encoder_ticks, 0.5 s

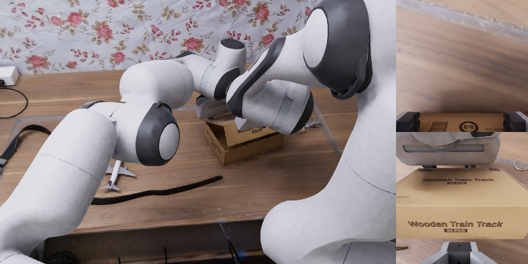R joints -37 8 36 -148 23 173 4, 502 -269 156, 33 12 -94, 29 -96 -2, 0. L joints -28 70 -12 -50 15 120 -12, 661 -188 48, 5 2 -100, 29 -96 0, 78. Camera -263 -1 875, 72 -8 -69, -10 -99 0
1624,2138,2459,361,2312,4019,2090,0,1726,2839,1916,1476,2221,3418,1916,78

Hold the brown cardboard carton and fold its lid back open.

1565,2291,2508,338,2329,4212,2004,0,1724,2835,1924,1479,2223,3420,1914,78
